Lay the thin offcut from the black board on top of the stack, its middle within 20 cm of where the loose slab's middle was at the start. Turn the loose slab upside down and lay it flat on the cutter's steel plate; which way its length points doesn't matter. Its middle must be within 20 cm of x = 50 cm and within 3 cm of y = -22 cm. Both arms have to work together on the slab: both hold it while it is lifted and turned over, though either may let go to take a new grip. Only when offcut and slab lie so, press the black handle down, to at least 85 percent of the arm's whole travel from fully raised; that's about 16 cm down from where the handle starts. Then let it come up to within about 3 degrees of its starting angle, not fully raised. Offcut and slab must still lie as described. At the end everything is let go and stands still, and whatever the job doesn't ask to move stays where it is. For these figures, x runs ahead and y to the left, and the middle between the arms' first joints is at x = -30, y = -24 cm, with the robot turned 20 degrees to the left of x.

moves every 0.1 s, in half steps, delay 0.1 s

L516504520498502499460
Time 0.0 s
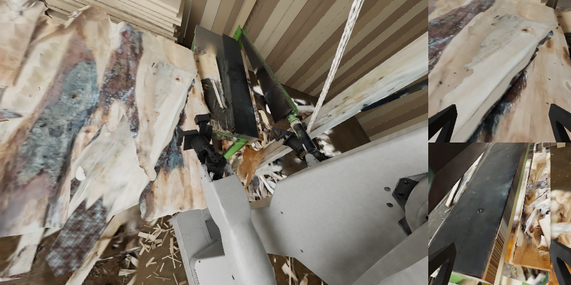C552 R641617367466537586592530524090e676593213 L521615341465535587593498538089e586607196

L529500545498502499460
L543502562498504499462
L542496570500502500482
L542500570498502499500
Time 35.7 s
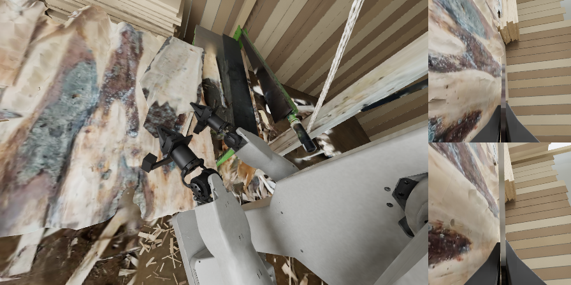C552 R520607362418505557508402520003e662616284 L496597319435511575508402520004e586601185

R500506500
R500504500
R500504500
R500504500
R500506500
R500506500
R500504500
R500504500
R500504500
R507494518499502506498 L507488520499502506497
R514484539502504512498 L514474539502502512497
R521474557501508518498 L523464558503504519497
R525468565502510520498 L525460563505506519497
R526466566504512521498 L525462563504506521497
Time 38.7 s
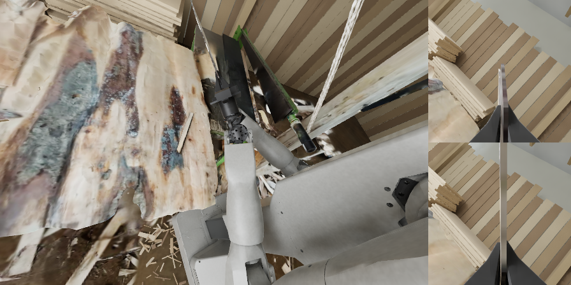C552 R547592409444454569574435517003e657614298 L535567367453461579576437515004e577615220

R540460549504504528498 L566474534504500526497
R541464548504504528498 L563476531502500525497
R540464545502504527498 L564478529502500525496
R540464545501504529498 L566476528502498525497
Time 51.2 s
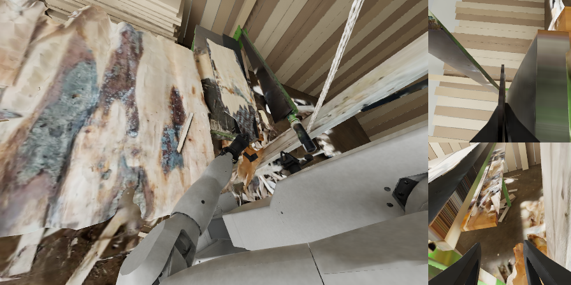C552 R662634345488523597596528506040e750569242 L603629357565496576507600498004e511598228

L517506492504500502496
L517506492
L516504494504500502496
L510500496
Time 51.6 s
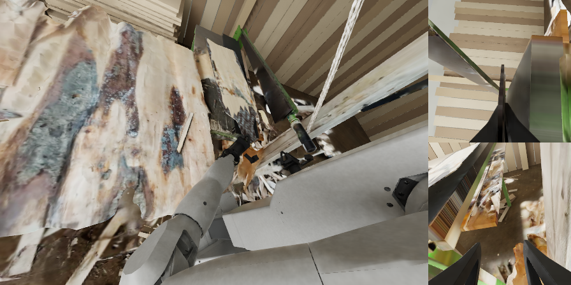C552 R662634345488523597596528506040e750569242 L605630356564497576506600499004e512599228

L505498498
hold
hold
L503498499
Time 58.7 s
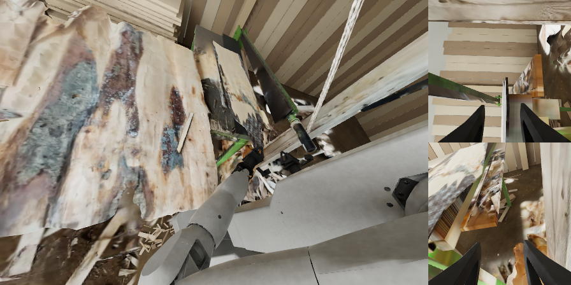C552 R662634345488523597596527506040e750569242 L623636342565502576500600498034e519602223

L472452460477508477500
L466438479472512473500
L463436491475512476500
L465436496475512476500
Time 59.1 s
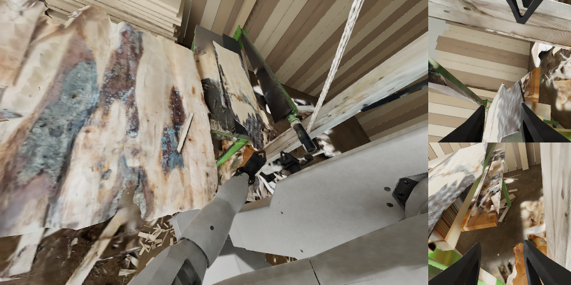C552 R662634345488523597596527506040e750569242 L618626333571503570517596479034e511596216

L470436494473512476500
L475436492473512478500
L477434492472512479500
L481430494472514479500e471474496
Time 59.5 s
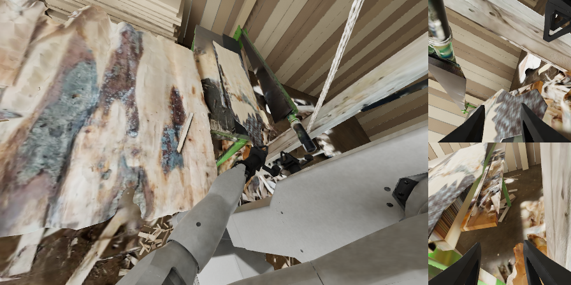C552 R662634345488523597596527506040e750569242 L615615332577503564529587460034e504591215

L483428495472514479500e474476500
L490430493472514479500
L497434488469516480500
L493428495470514483500
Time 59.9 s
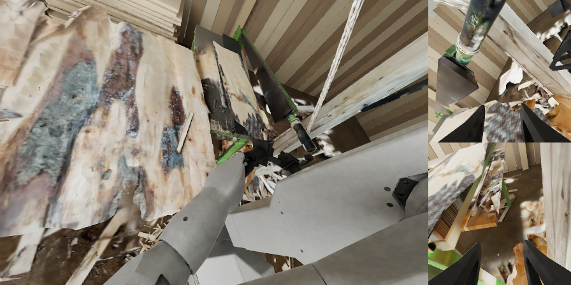C552 R662634345488523597596527506040e750569242 L613602330583504555537570439034e499586216

L491424501471514486500
L496426498471514486500
L501428498469514485500
L507430499469516485500
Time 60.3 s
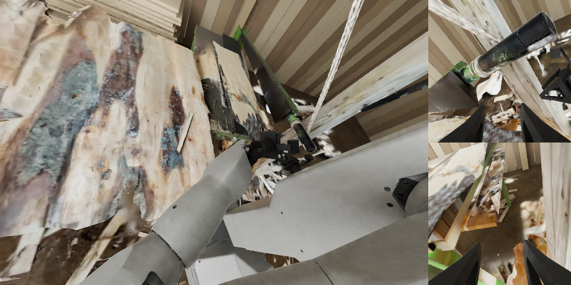C552 R662634345488523597596527506040e750569242 L613587328590503544537550422034e494583220

L510430498469516485500
L520434500469516487500e509516536
L531436498469516487500e518526540
L555448497473514486500
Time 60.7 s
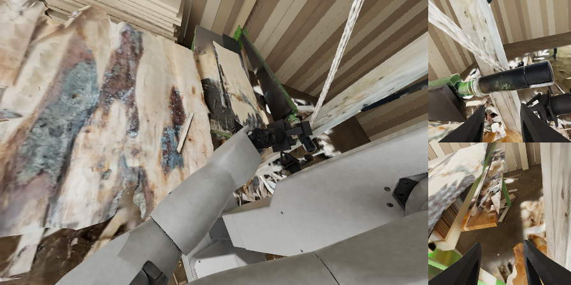C552 R662634345488523597596527506040e750569242 L615575328594504534532526409034e494583227

L570462495477514488500
L562476498482512492500
L561486500487510495500
L558496503491506496500
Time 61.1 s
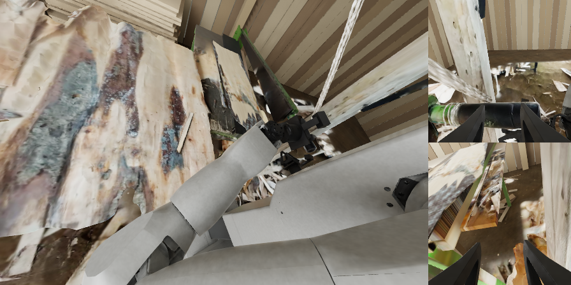C552 R662634345488523597596527506040e750569242 L627568327597501525525510404034e501591235

L555502504490506498500
L544502504492504499500
L535500504e536524517
L526500505496502498500e530520511
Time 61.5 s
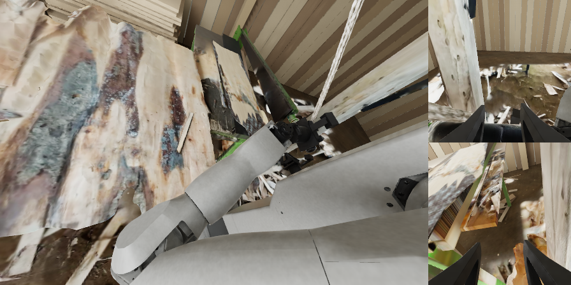C552 R662634345488523597596527506040e750569242 L636568326598501521521504402034e508596241

L523504503
L518504503496502500500
L518506499
L517504501496502500500
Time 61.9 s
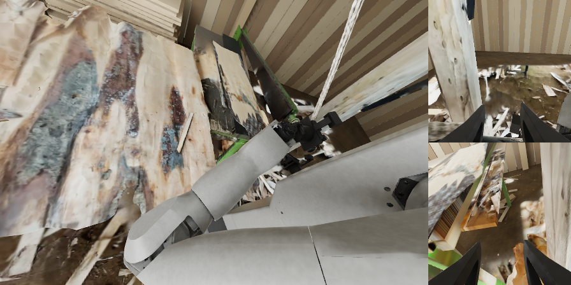C552 R662634345488523597596527506040e750569242 L640567327598500520520503402034e512599244

L517504501
L514504502
L508504501
L503504503
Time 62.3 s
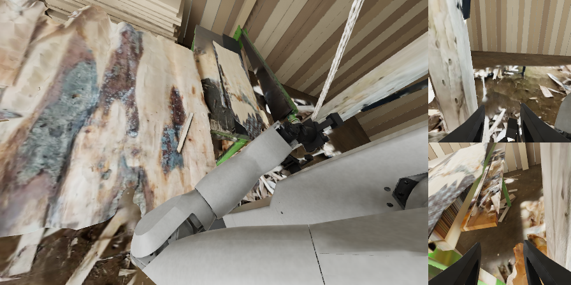C552 R662634345488523597596527506040e750569242 L643567326598500519519501402034e514600245

L500506504
L499506502
L499504502
L499504502
L499504502
L499504502
L499506502
L499504502
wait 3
L500518500498500499465
L501534498498500499465
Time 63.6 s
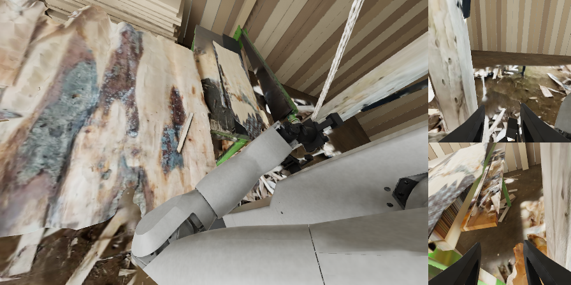C552 R662634345488523597596527506040e750569242 L643568327598501519519501402028e514600245

L502550494498500499478
L502554490
L499558491
L499564491
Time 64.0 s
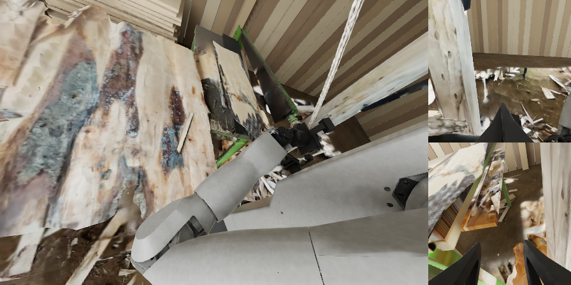C552 R662634345488523597596527506040e750569242 L644574327598497520520502402000e514601242

L499578491495502507500
L499582491495500507500
L499580493496500505500e508506471
L499580493496500505500
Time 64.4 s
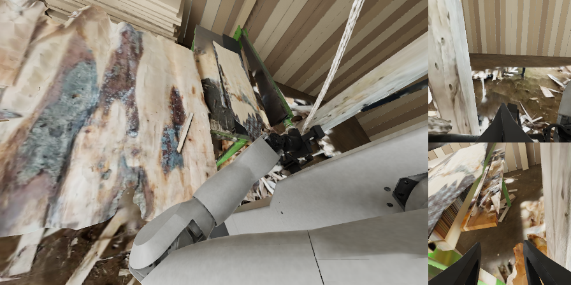C552 R662634345488523597596527506040e750569242 L644583325598497518518503402000e514601239

L500584496495498507500
L500586496494498508500
L500590496494498508500
L500594496494498508500
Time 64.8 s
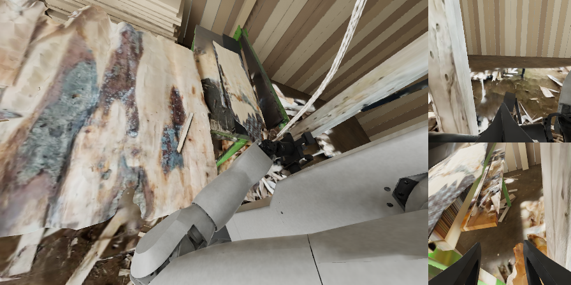C552 R662634345488523597596527506040e750569242 L643591324598495518518503402000e516602235

L500598496493498510500
L500600496493498510500
L497600497493498512500
L497602497493498512500
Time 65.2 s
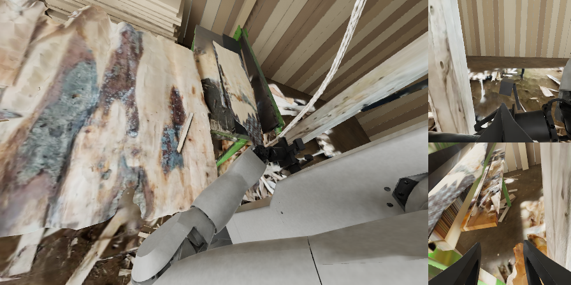C552 R662634345488523597596527506040e750569242 L643601323598493517517504402000e517602233

L497604497493496512500e520510478
L497606497493496512500e520510478
L497592497490496513500
L497588497491498516500
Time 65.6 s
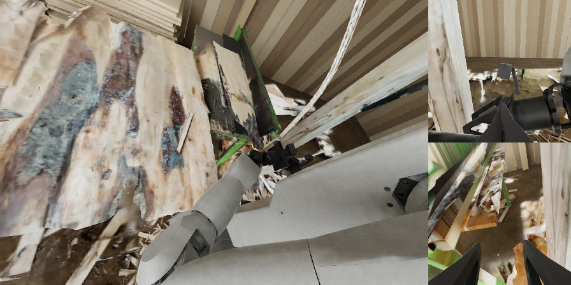C552 R662634345488523597596527506040e750569242 L643609323598492517518504402000e519603231

L497584497492498514500
L497586497492498514500
L496588498491496516500
L496584498491496516500
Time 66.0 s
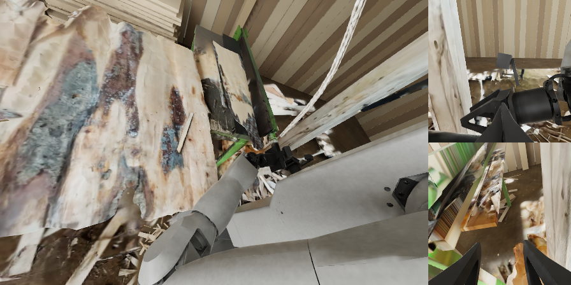C552 R662634345488523597596527506040e750569242 L643613322598492517517504402000e520604230

L497580497491498516500
L497578497491498516500
L497580497491498516500
L496580498491496516500
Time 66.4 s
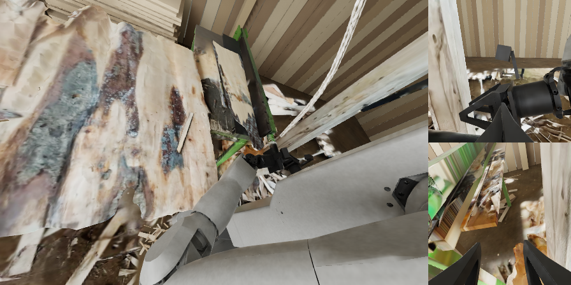C552 R662634345488523597596527506040e750569242 L643616322598491517517504402000e521604230

L497576497491496516500
L496570498490496518500
L496566498491498516500
L496564498491498516500
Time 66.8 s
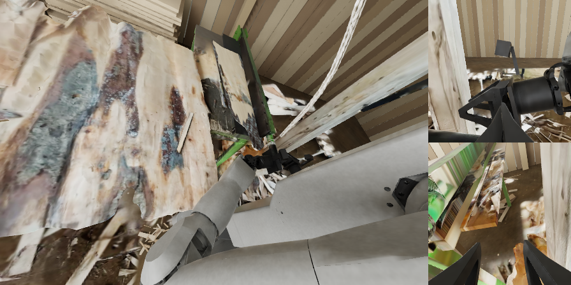C552 R662634345488523597596527506040e750569242 L643618322598491517517505402000e521604230

L496566498490498518500
L496564498490496518500
L497564497490496518500
L496566498490498518500
L496546498489498517500
L497526501489496515500
L498490504491496516500
L498456506495498511500
L499430506498500506500
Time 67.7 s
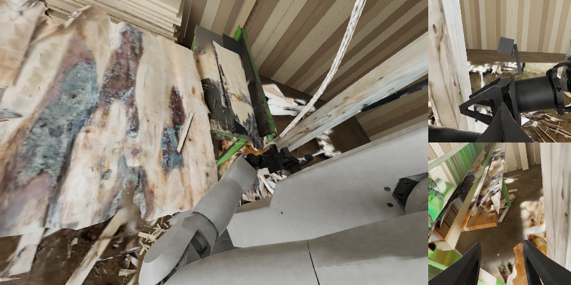C552 R662634345488523597596527506040e750569242 L643615323598497519519501402000e520604230

L501424503
L504428502498502506500
L502424505e501502507
L501416507e505504509
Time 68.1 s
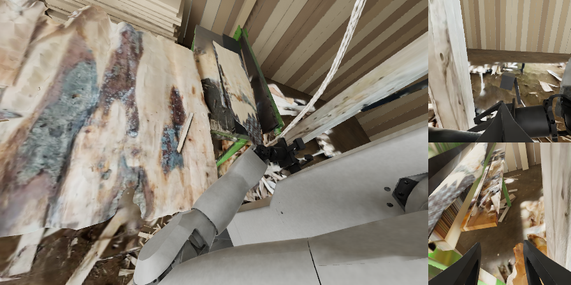C552 R662634345488523597596527506040e750569242 L643599324598499518518501402000e518603232

L502412505
L504408502
L504406502
L499396506
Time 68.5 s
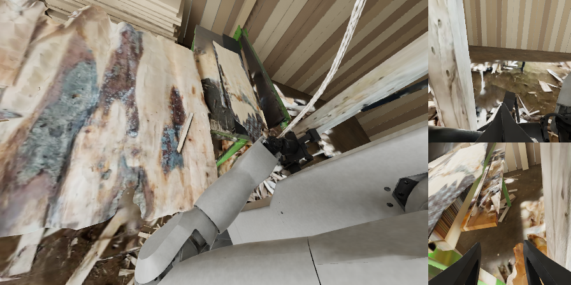C552 R662634345488523597596527506040e750569242 L643585325598502519519499402000e518603235

L498396510
L472416499504498500500e492496509
L447432493507496499500e472484484
L452462490504496500500
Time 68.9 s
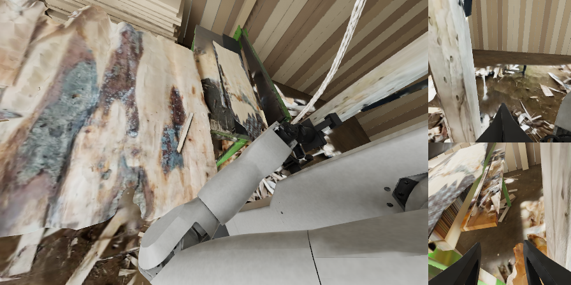C552 R662634345488523597596527506040e750569242 L640566327598500521521502402000e518603240

L473494486
L487500490500500500500
L488492493
L487490495
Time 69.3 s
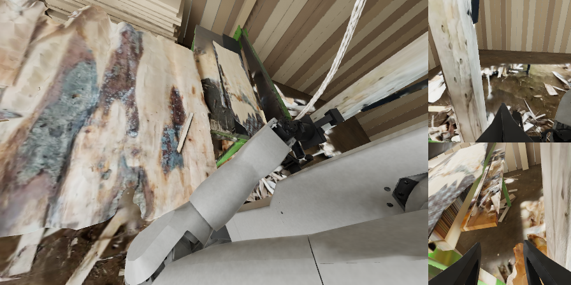C552 R662634345488523597596527506040e750569242 L634564326597501522522504403000e513600237

L487492495
L491494496
L495496496
L500496496
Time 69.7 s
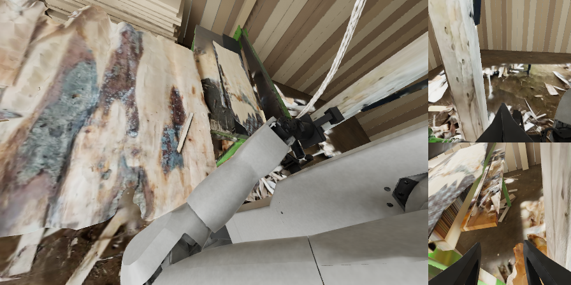C552 R662634345488523597596527506040e750569242 L632563326597502523523504403000e512599236

L500496496
L500496496
L500496496
L500496496
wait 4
L487506495500502500540
L472510490500504500540
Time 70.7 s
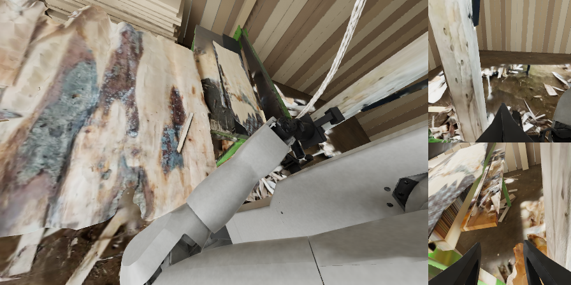C552 R662634345488523597596527506040e750569242 L632562325598501522522504402004e511599236

L450522485499508502537
L443528485499510502517
L457524493499506502505
L465522496499504502500
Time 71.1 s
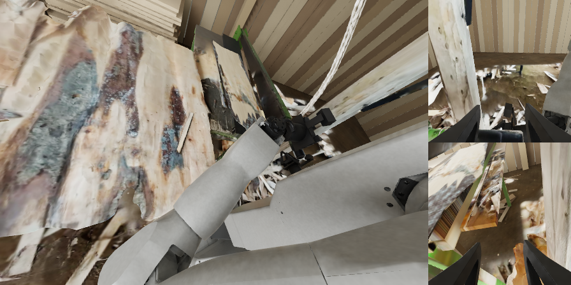C552 R662634345488523597596527506040e750569242 L624565322599501516516504401043e505594231

L469516491499506502500
L470514494
L471518496499502502500
L477514497497504501500
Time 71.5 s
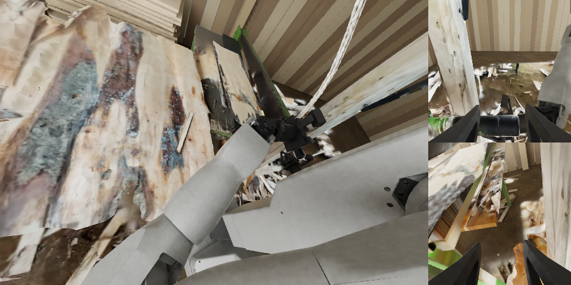C552 R662634345488523597596527506040e750569242 L618567320599501512512505401044e500590228

L484512497
L485508500500502500500
L484508497
L483510499499502502500
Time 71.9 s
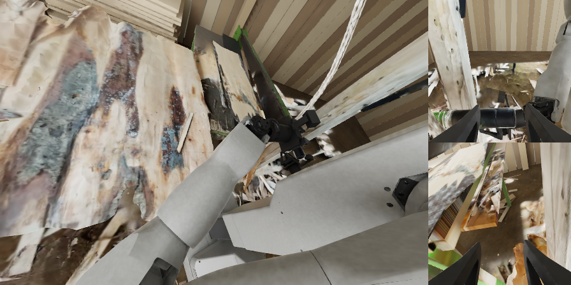C552 R662634345488523597596527506040e750569242 L615568319600500510510504401044e498588227

L486510498
L490506502e502502494
L497504503e506504496
L501504503
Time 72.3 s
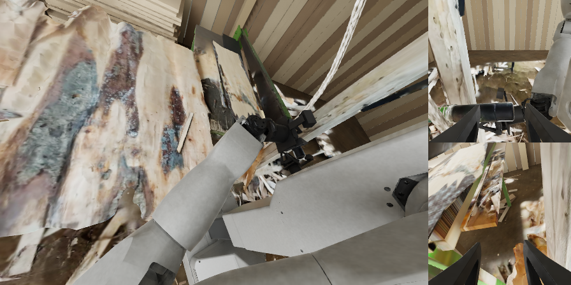C552 R662634345488523597596527506040e750569242 L612569318600501509509504400044e497587225

L502506501
L501504503
L501504503
L502504501
L501504503
L501504503
L502504501
L501504503
L501504503
L501504503
L501504503
L501504503
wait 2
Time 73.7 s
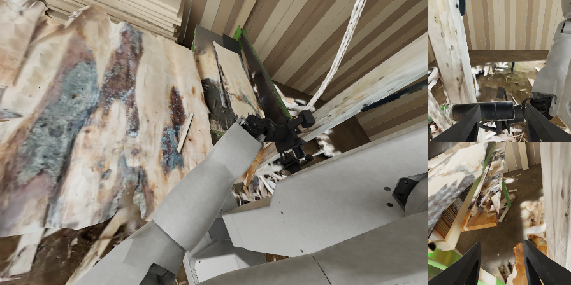C552 R662634345488523597596527506040e750569242 L612569318600501509509504400044e497587225

hold
hold
hold
hold
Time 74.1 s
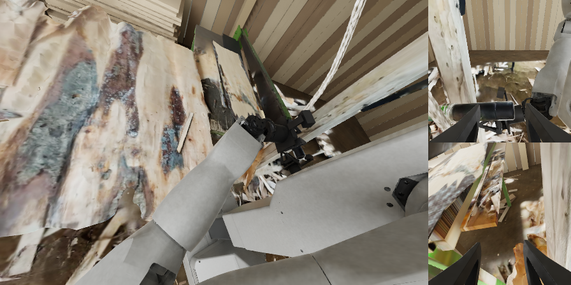C552 R662634345488523597596527506040e750569242 L612569319600501509509504400044e497587225

hold
hold
hold
hold
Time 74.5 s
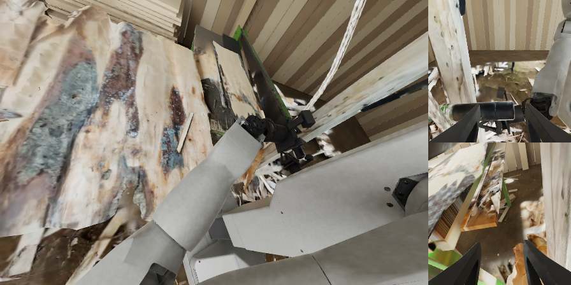C552 R662634345488523597596527506040e750569242 L612569319600501509509504400044e497587225

hold
hold
hold
hold
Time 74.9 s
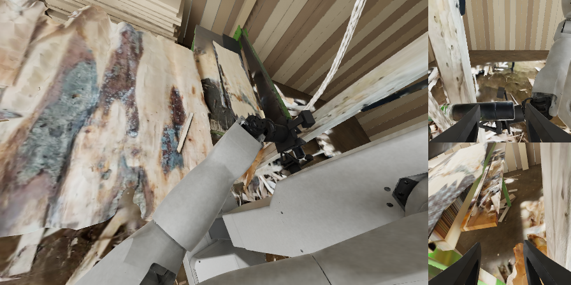C552 R662634345488523597596527506040e750569242 L612569319600501509509504400044e497587225

done
